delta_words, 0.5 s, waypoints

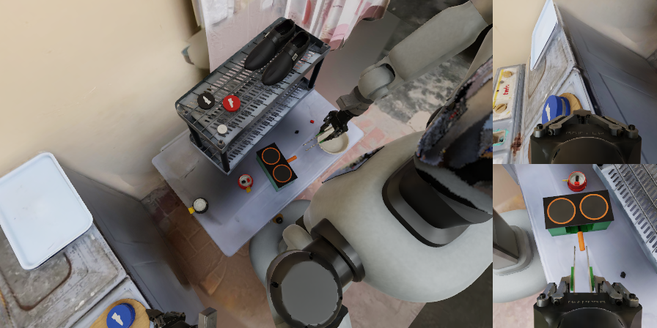R 303 887 437, -29 95 -12, -37 0 93, 37. L -286 821 -157, -83 49 27, 54 82 19, 0. Camera 1091, 0 94 34, 100 0 0

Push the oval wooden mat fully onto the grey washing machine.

R right 0 close 2 L right 11 up 14 away 6 ccw 1 open 37
